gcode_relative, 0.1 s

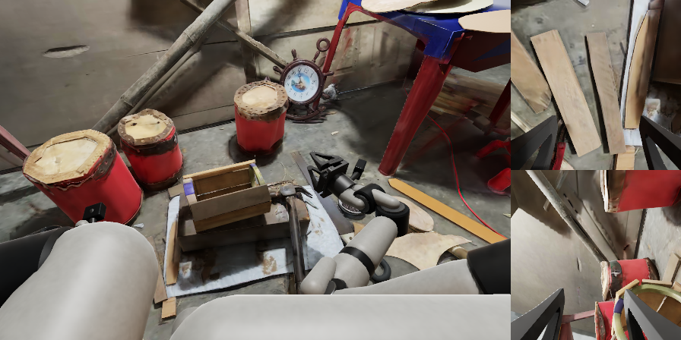R 575 -101 299, 85 52 -3, -4 1 -100, 50. L 378 418 165, 42 -2 -91, 29 -95 16, 69. Base. Camera 64 61 791, 70 0 -72, 0 -100 0

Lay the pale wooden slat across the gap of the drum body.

T1 G91 G1 X0.0 Y0.0 Z0.0 A0.0 B0.0 C0.0 S50.7
T2 G91 G1 X-20.7 Y-1.2 Z-19.9 A1.2 B2.9 C1.0 S71.8
